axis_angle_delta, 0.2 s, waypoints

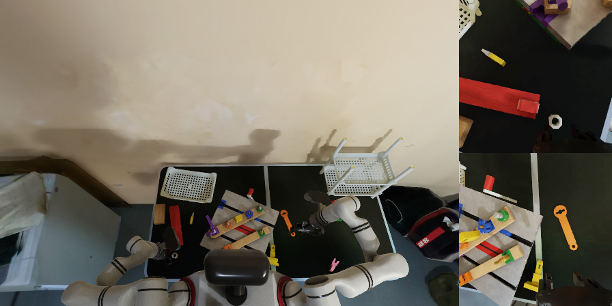R 258 -281 161, -5 33 -94, -2 -94 -33, 41. L 173 291 56, 7 -15 -99, -91 -42 0, 38. Camera -12 21 1329, 50 0 -87, 0 -100 0

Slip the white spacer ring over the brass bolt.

right position: 0.2 -1.6 -0.2; rotation: 0.03 -0.45 0.89 3.3; gripper: 4.1
left position: 0.0 0.0 0.0; rotation: 0.38 -0.13 -0.91 0.1; gripper: 3.8
